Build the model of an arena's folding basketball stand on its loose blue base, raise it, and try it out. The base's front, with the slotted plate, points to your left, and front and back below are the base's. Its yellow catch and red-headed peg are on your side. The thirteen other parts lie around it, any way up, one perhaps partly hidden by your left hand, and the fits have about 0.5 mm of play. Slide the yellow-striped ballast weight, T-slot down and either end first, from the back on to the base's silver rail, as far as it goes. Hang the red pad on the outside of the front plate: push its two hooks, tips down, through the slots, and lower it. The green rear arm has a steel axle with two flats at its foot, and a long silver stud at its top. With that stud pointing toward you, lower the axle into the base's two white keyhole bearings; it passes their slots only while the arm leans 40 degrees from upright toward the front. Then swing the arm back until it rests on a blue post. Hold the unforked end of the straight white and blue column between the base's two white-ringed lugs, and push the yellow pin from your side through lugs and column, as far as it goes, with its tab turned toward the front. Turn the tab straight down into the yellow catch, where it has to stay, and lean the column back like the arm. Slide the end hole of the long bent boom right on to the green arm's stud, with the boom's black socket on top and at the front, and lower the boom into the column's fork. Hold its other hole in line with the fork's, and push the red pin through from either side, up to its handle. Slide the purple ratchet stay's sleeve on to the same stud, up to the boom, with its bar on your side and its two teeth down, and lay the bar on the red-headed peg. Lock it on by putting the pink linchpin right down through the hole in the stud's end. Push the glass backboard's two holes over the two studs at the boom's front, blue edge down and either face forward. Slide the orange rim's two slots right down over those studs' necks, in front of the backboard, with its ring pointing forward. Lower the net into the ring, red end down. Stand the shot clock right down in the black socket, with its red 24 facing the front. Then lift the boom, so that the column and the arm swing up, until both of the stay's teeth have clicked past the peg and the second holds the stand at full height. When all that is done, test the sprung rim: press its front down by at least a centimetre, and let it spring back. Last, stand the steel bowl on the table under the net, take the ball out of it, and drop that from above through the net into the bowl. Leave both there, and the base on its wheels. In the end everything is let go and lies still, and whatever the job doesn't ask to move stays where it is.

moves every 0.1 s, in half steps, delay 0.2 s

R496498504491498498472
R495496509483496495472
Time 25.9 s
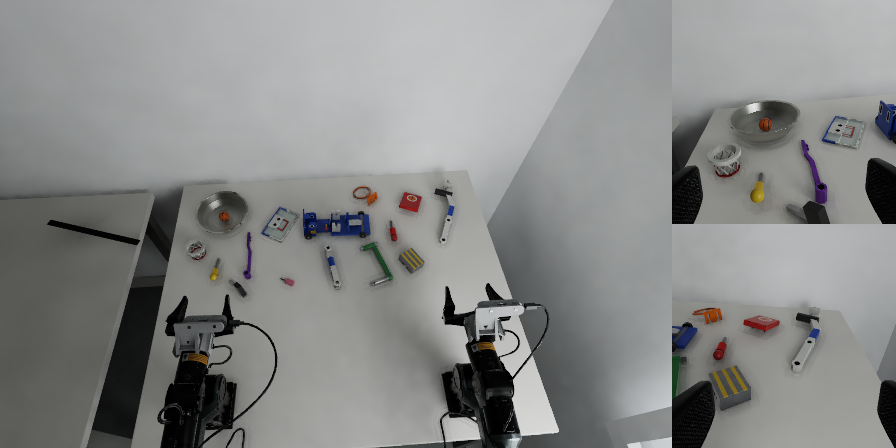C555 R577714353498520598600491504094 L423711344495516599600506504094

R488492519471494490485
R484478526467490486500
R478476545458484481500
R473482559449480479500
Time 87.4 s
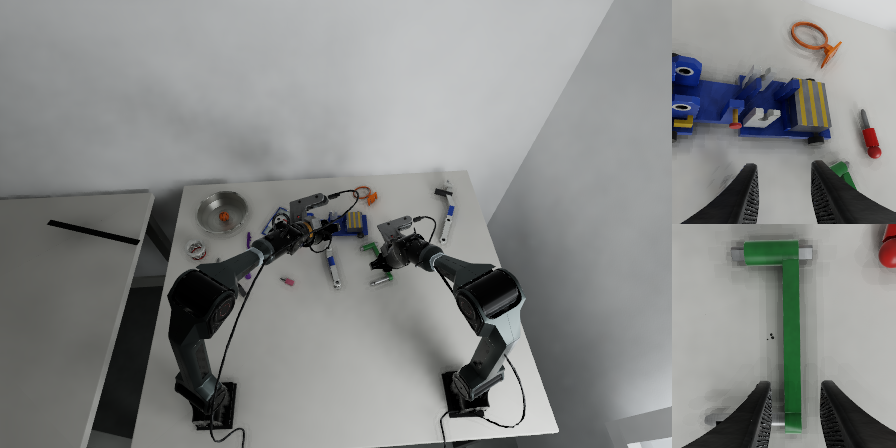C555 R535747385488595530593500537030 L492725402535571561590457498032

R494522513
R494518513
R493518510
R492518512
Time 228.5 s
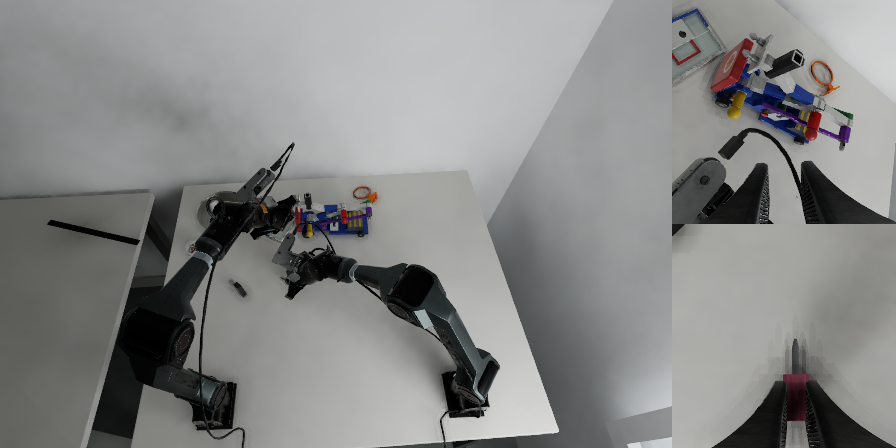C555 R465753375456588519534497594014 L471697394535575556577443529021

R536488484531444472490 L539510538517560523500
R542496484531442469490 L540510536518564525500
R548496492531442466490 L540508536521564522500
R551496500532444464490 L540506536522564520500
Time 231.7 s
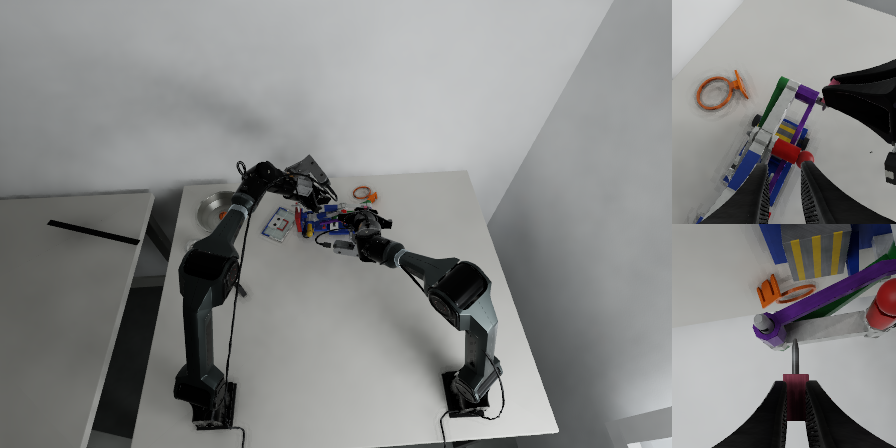C555 R521720419507553585401493513014 L491708416566569530548492413021

R517500502501506493490
R507500501
hold
hold
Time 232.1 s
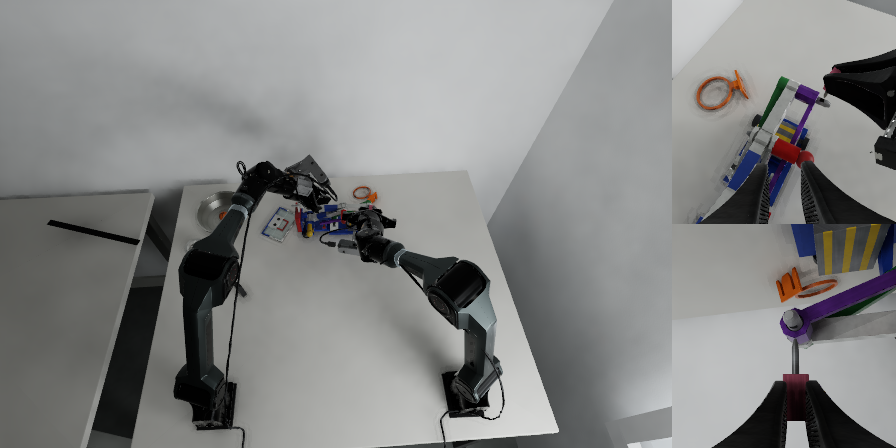C555 R524720419513551585401497517014 L491708416566569530548492413021

hold
hold
hold
R497500500
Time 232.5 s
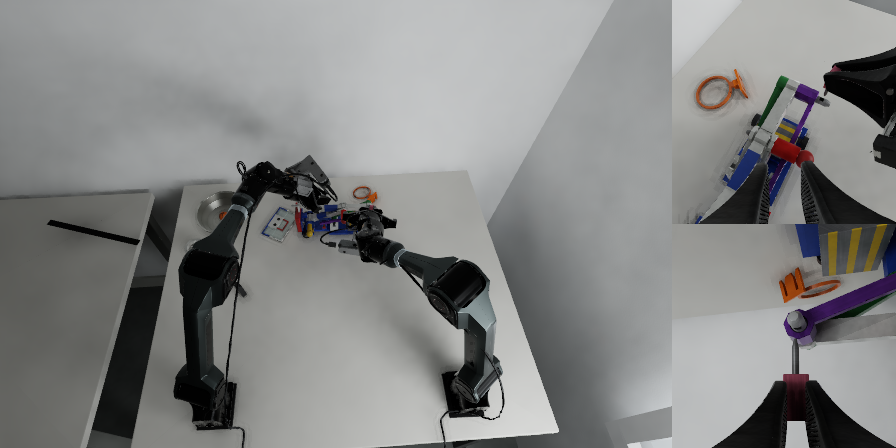C555 R524720419513551585401498516014 L491708416566569530548492413021

R497502500
R497504500
R497504500
R497504500
hold
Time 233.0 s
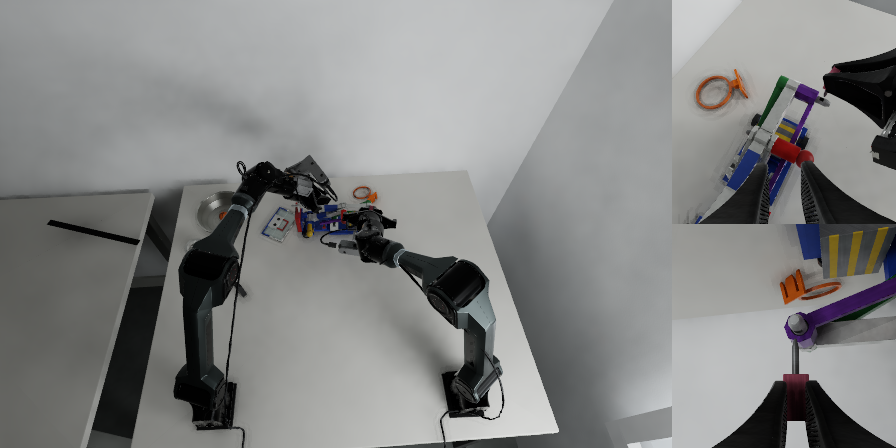C555 R524721419513551585401499517014 L491708416566569530548492413021

hold
hold
hold
R499502499501500501490
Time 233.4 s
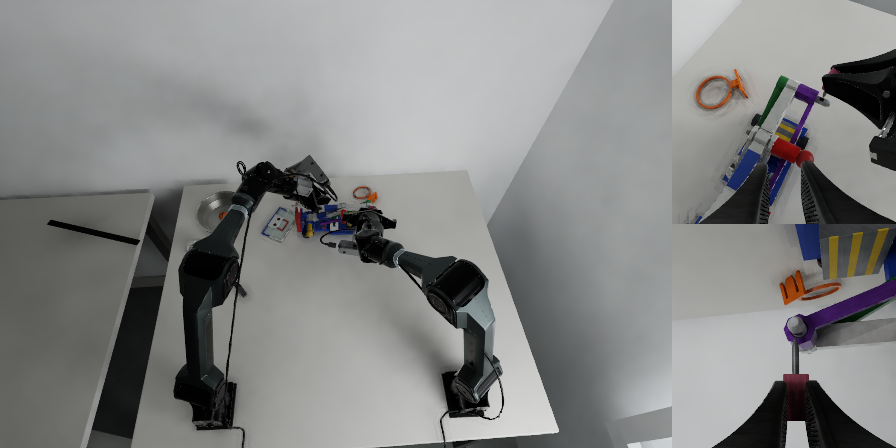C555 R524721420513551585401498517014 L491708416566569530548492413021

hold
R499508499
R499514499
R499516499
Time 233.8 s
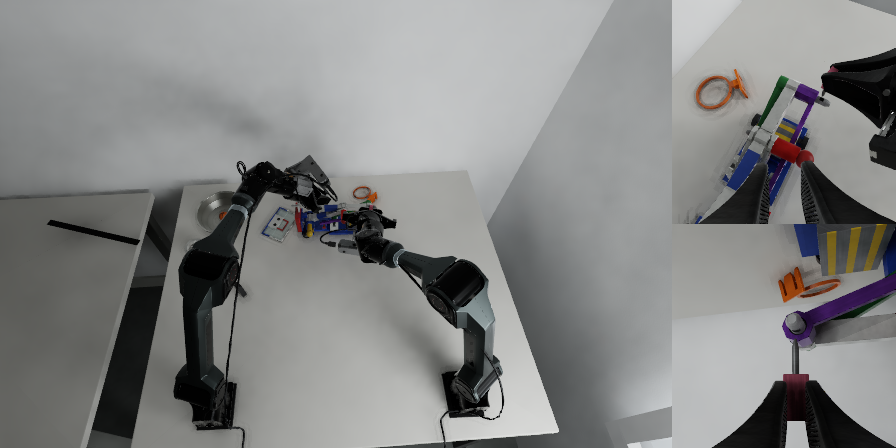C555 R524721420513551585401497517014 L491708416566569530548492413021

R497518497
R497512497
R497508497
R499504499
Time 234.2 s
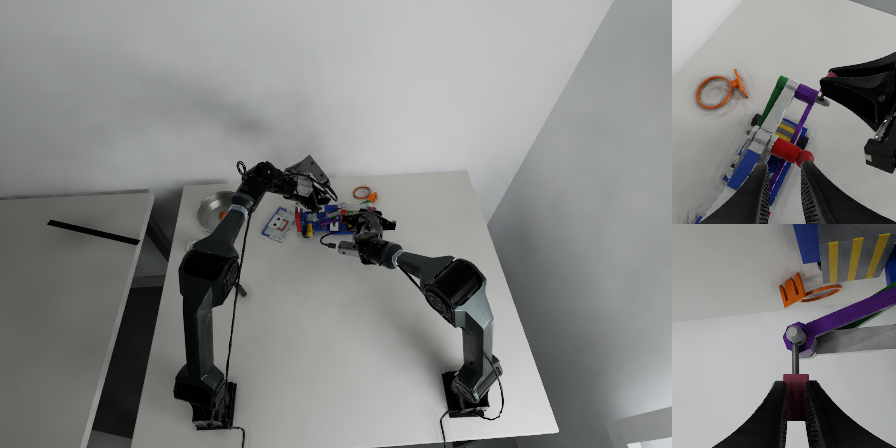C555 R524723420514550585402498517014 L491708416566569530548492413021

hold
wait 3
R500508500
R499514501
R499514501
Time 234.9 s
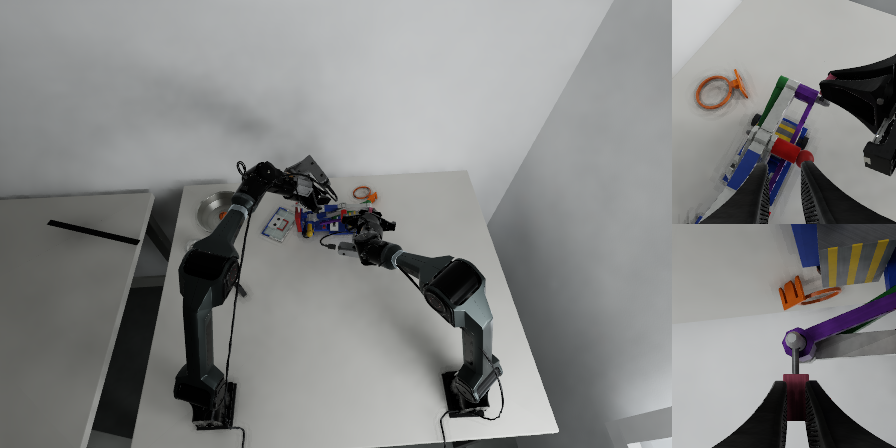C555 R524724420513551585401498517014 L491708416566569530548492413021

R500514500501498501490
R500514500
R500512500
R500508503
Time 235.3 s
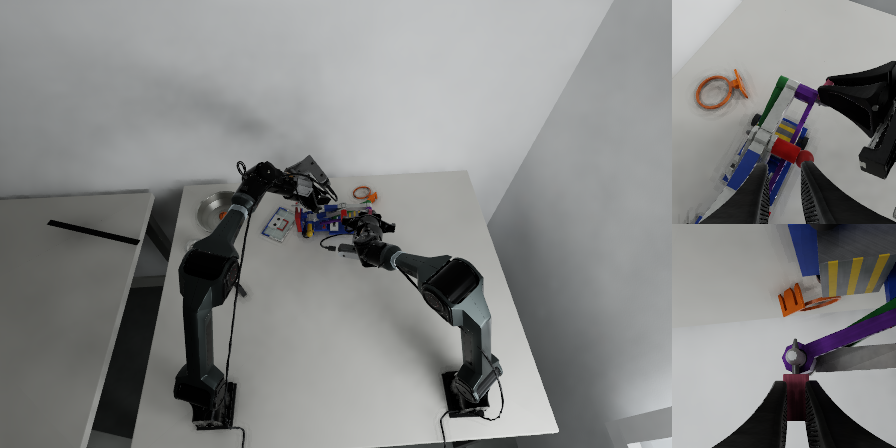C555 R524726419512550585401498516014 L491708416566569530548492413021

hold
hold
hold
R501500501500500500520
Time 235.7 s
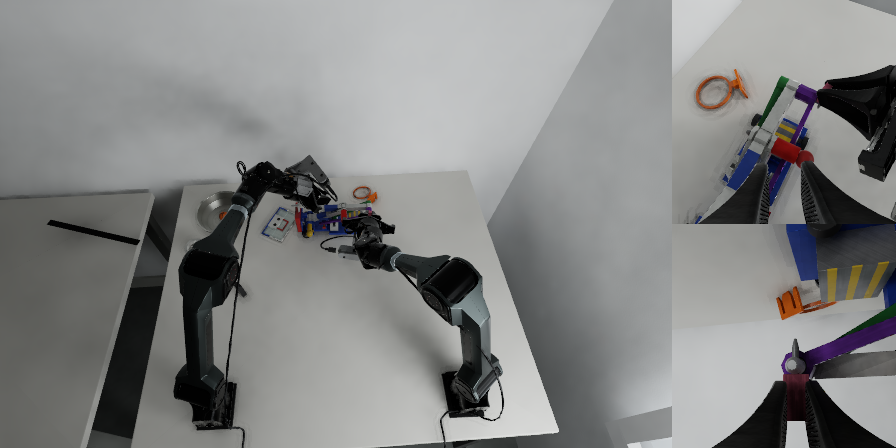C555 R524727420512550586401497516014 L491708416566569530548492413021

R500500500500500500520
R501500501500500500515
hold
R503496500
R503496500
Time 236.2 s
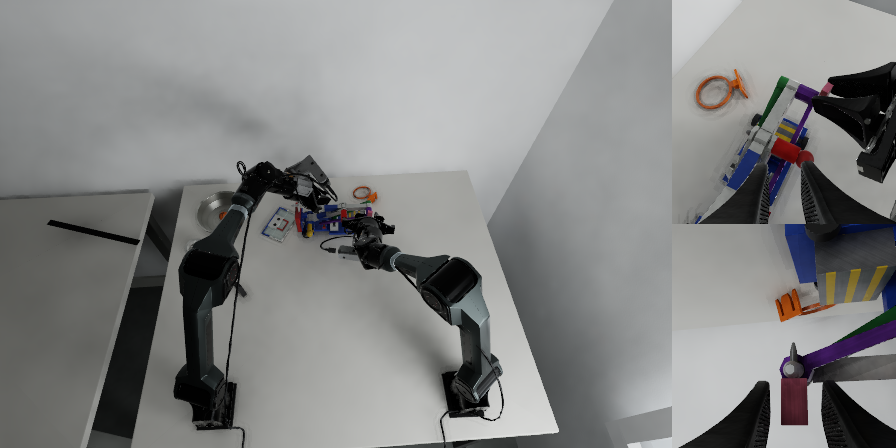C555 R524728420512550586401497515032 L491708416566569530548492413021

R503496500
R503496500
R501496501
R501496501
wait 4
R499488483 L483506498500494497540
R495476466 L463512496497486494540
R499474453496506513500 L435522495497474492540
R503478449491510525500 L418528493497468492538
R508488459487514542500 L397544485497460494525
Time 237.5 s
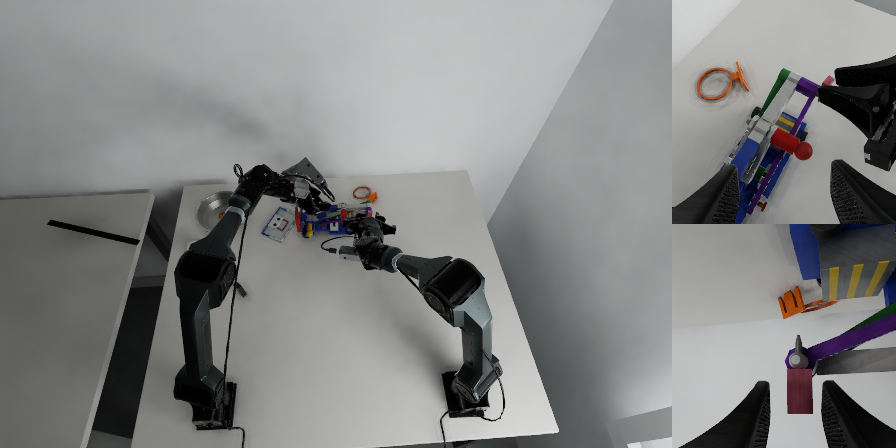C555 R524725417512551585401496516032 L487710414565569533554488417066

R511496467484518553500 L384558479497454497510
R506498476483520563500 L382582485497452506500
R503496481484520566500 L384602495498454511500
R495494485484518569500 L401610511498462520500
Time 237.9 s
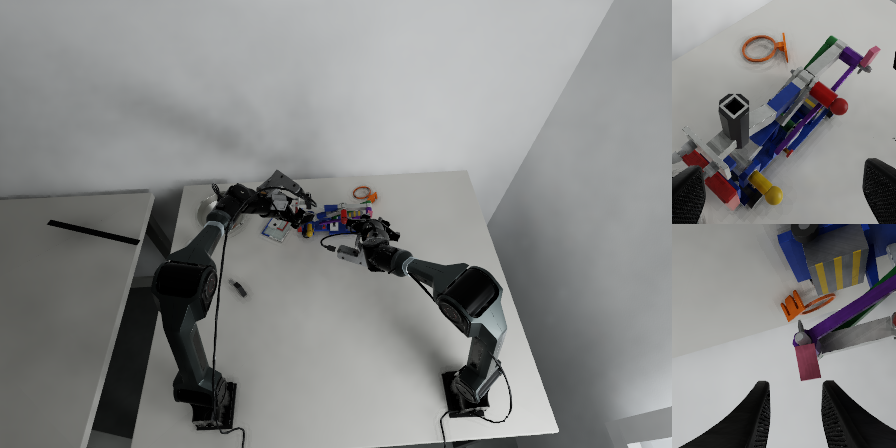C555 R527722411508558581407474527032 L469717411556568547573485434091

R485492487487516571500 L417612520498470526500
R473492491487512574500 L436602523500480527500
R462494495487508577500 L446602518496486526500
R448494501490504580500 L458592511496492523500
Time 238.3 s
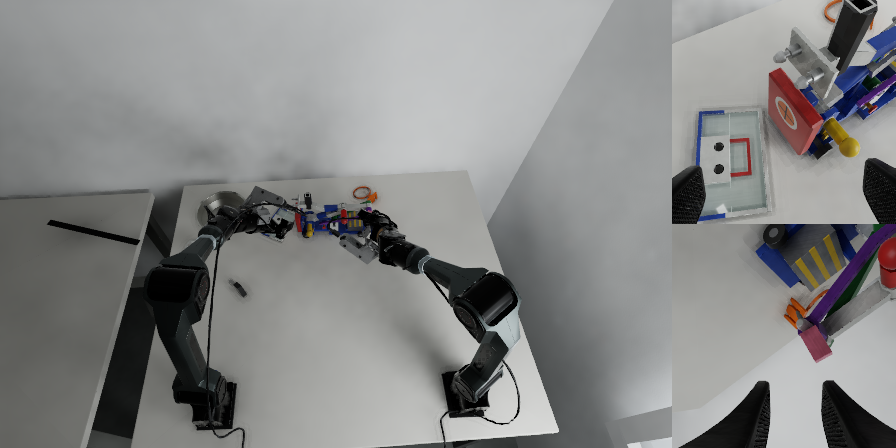C555 R529720409500563577422451540032 L455729413540571558586493450091

R439494505491502581500 L466582507494494522500
R430496509492500584500 L482570511494498516500
R423496514492498587500 L496564513495504512500
R424498515493496582500 L505548507496508507500
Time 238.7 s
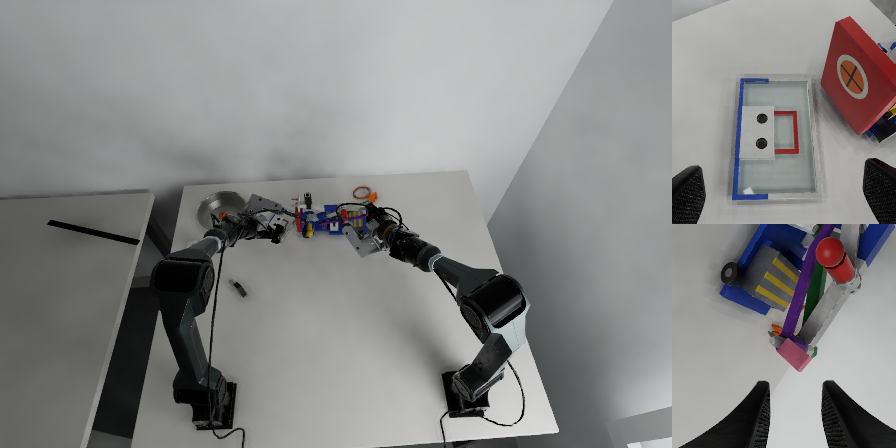C555 R525720410480563575450428548032 L448741416526575561591502459091

R429500516493496580500 L506532505497508506500
R439494517495496571500 L506520503497508506500
R447484517498498565500 L506518500497508506500
R454476515500498559500 L507520498497510506500
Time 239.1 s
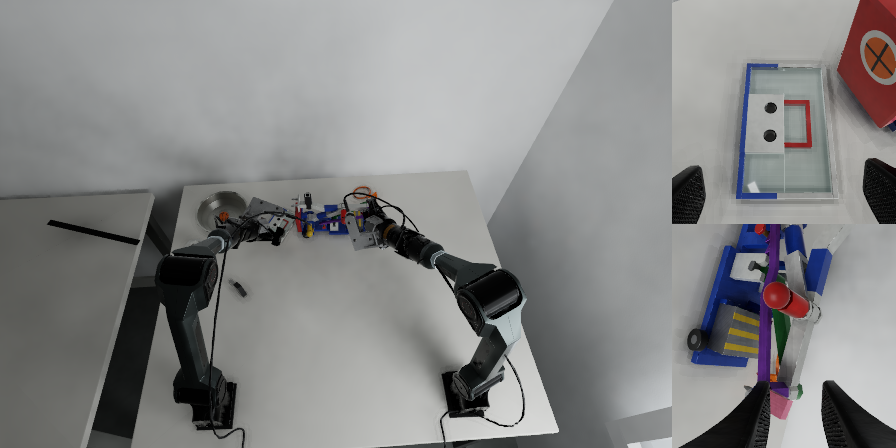C555 R519722412463558573473419551032 L447745417525576560591502460091

R458472513501498555500 L507522498496510507500
R464470513504498549500 L507518498497510506500
R468468512504498547500 L506510497497506503500
R471468509505498539500 L504504498
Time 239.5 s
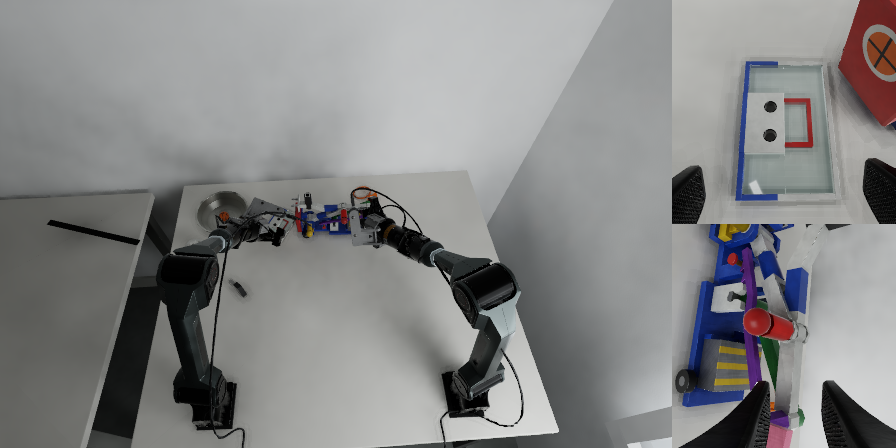C555 R516723414454552572489416553032 L448746417524576560591504458091

R472468507505498534500
R473470506506498529500
R475470504504498528500
R475470504506498527500
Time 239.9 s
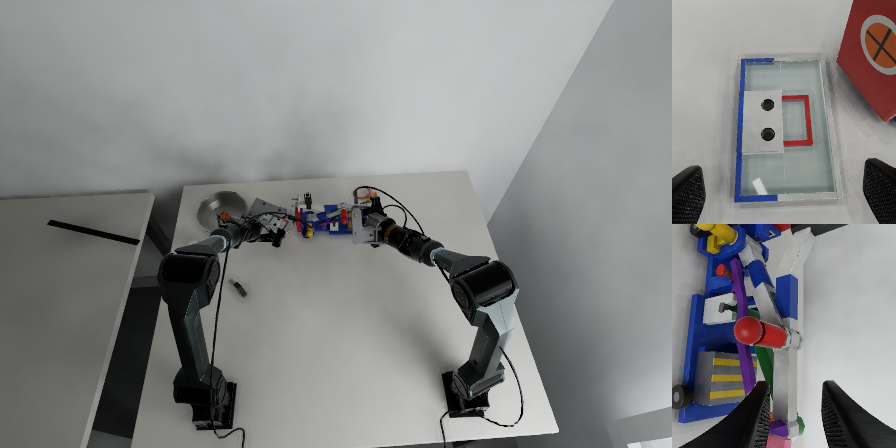C555 R515723415451549572495416554032 L448747417525577559590505456091

R475470504506498527500
R476470503505498524500
R479472502507496519500
R482476500506496514500
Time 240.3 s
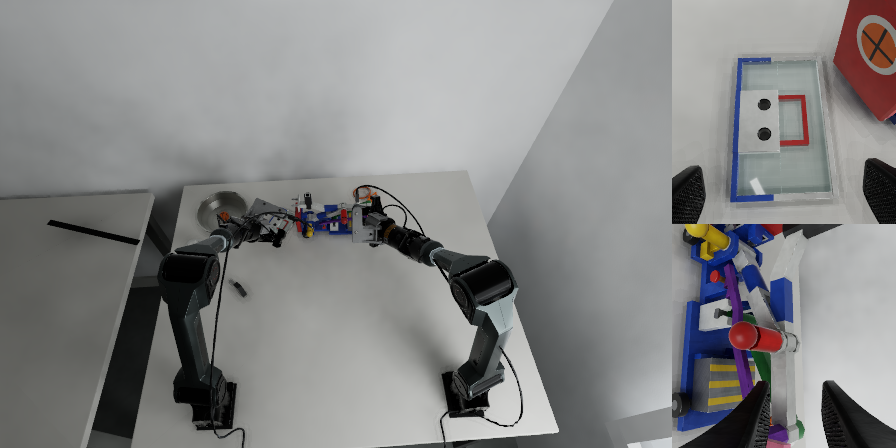C555 R514722416449547572500416554032 L448747417525577558590504456091

R484482499506496508500
R490488499504496504500
R493494499
R494496497
